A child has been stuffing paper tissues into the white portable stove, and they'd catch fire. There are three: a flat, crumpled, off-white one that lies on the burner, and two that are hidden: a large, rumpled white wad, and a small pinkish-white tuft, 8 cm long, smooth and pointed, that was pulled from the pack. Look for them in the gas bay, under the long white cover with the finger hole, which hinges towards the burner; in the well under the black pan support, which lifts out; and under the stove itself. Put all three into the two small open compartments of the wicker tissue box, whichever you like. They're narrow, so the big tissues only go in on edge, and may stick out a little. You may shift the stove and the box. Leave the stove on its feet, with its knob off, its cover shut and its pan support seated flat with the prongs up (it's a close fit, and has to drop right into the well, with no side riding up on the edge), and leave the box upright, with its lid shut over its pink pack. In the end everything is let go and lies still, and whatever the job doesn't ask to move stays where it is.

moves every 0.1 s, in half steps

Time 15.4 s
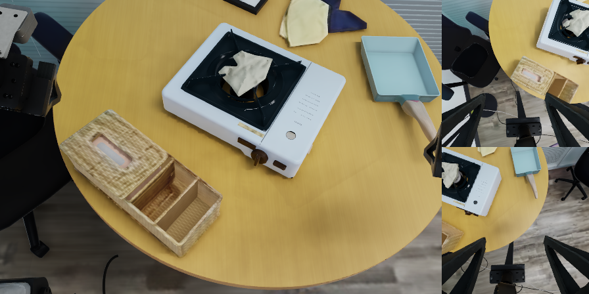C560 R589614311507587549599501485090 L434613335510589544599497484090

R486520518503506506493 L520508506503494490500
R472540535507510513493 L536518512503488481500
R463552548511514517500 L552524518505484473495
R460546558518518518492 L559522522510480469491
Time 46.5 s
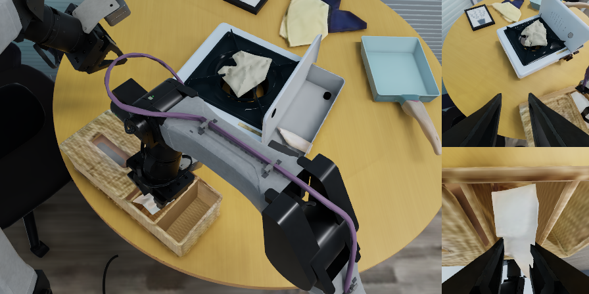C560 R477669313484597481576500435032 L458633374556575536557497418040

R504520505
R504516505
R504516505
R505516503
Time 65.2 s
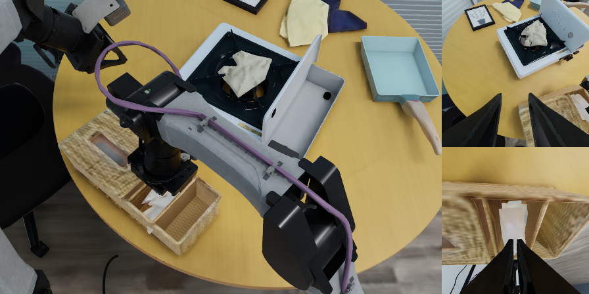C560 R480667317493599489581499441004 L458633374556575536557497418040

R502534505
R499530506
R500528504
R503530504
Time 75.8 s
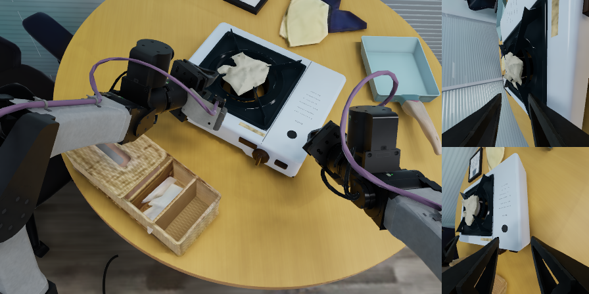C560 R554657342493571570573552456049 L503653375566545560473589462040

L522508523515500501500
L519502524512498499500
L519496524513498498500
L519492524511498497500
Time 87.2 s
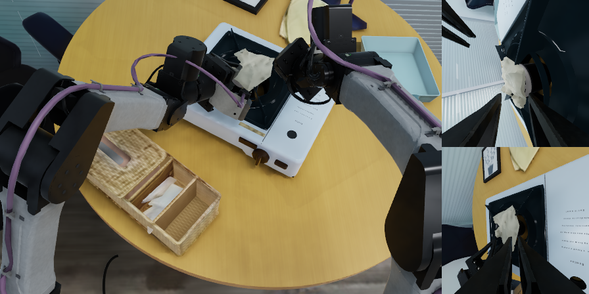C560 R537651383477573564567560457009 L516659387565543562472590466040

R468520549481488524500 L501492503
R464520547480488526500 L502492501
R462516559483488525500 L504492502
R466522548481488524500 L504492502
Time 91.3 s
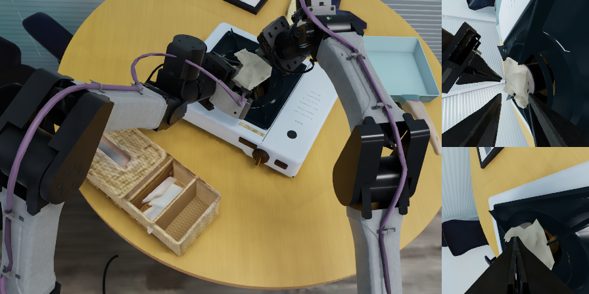C560 R527660400458575551559565453000 L516658387566542562473590467040

R506508492
R506498492
R505482498508500502500
R504472502511500501500
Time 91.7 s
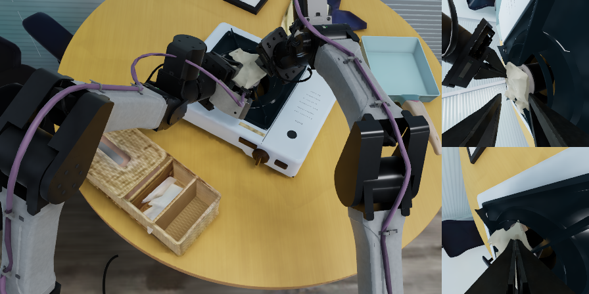C560 R527665398458577549559564451000 L516658387566542562473590467040

R503476504508500502500
R502480505508500502500
R503482504
R502484501
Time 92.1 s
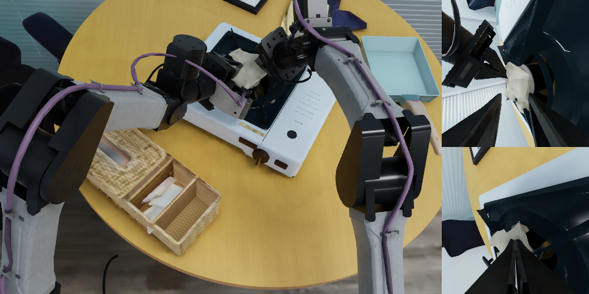C560 R527665399458575550559565452000 L516658387566542562473590467040

R503480499
R503478499
R503480499
R500482500
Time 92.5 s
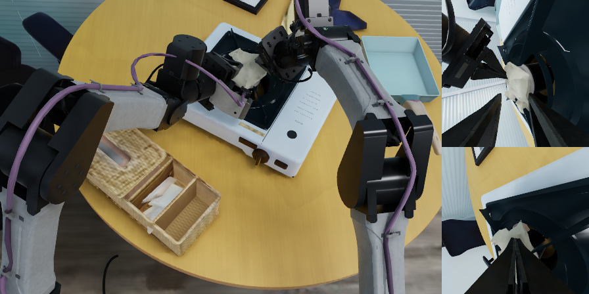C560 R527663399458575552559566453000 L516658387566542562473590467040

R498490499
hold
R499506497
R501506498
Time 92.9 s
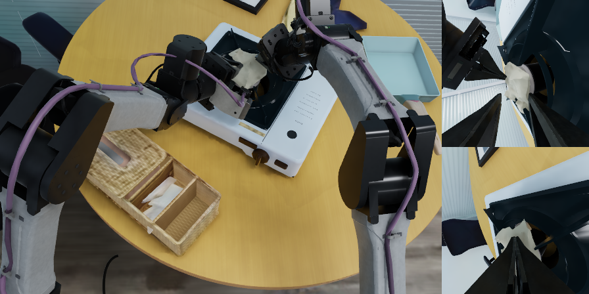C560 R527662399458574552559566454000 L516658387566542562473590467040

R500504500
R500504500
R500504500
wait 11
L498506499491492509500
L496512498482482518500
L496514503478480520500
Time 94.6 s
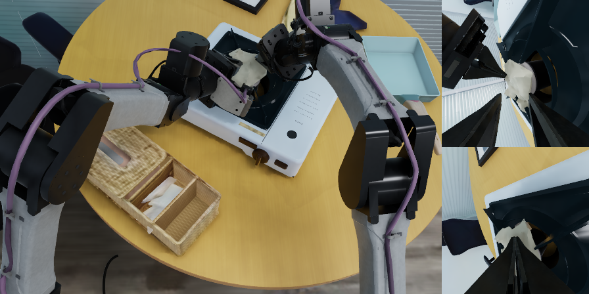C560 R527662399457574552559566454000 L516657389562546564471589464040

L499518497478484520500
L495524497481488515500
L490530497482490513500
L492534498484492510500
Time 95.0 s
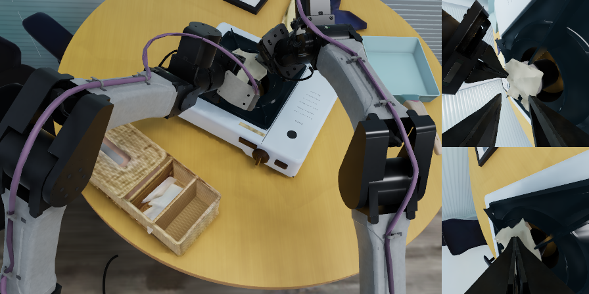C560 R527662399457574552559566454000 L517656390556552565468585459040

L498532499487494507500
L503532499491496504500
R500504500 L504532497492498503500
R500504500 L505528498496498500500
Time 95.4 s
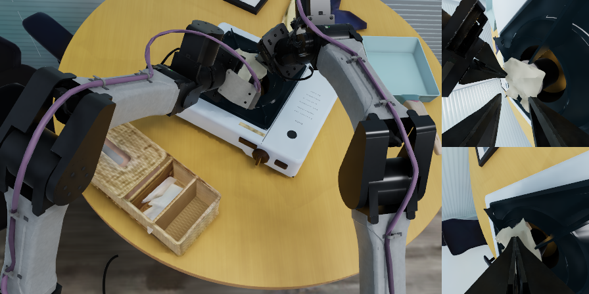C560 R527662399457574552559566454000 L517657390555553565468585457040

L505522503
R500504500 L509516505503498495500
R500504500 L511514508507498490500
L511512506506498492500
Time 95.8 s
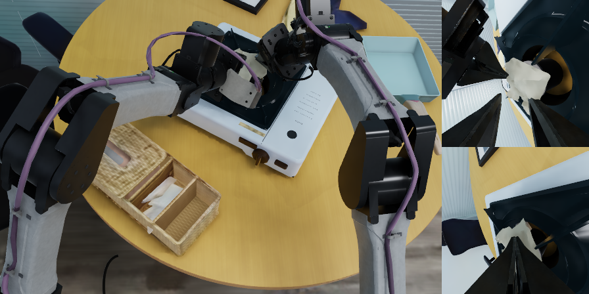C560 R527662399457574552559566454000 L518656392556550566470587460040

L505518498
L501526494
L498532490
L498534490495500502500
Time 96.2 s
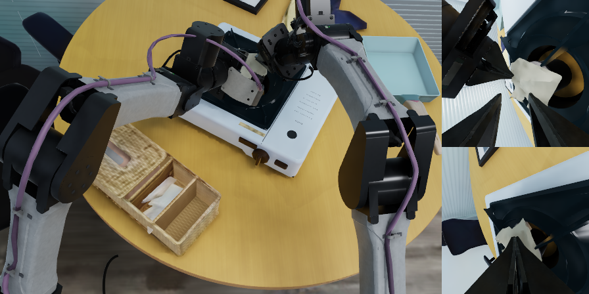C560 R527662399457574552559566454000 L519656392557547567472588462040

L497532492495500502500
L498522495
L499508497
L499508497
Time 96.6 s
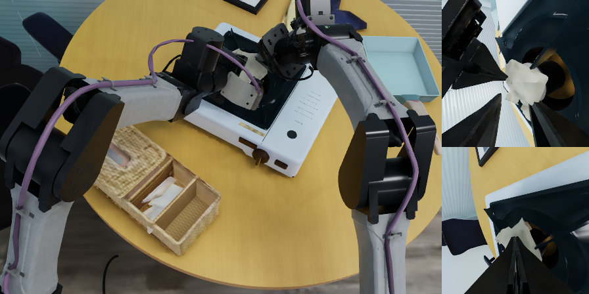C560 R527662399457574552559566454000 L519658392557548567472588461040

L499508497
L499508497
L499508497
L499508497
L499508497
L499508497
L499508497
L499508497
L499508497
L499506497
L499506497
L499506497
L499506497
L499506497
L499506497
L499506497
R500500496 L499506493
R499500493 L498506487
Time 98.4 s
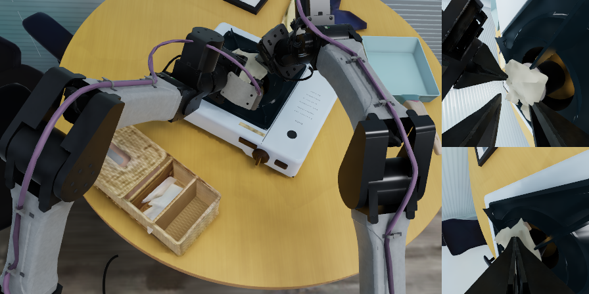C560 R527662399457574552559566454000 L519658392557548567472588461040

R501500489 L498506483
R500500487 L498506478
R501492485 L498500478494500503500
R500484482 L498496478494500503500
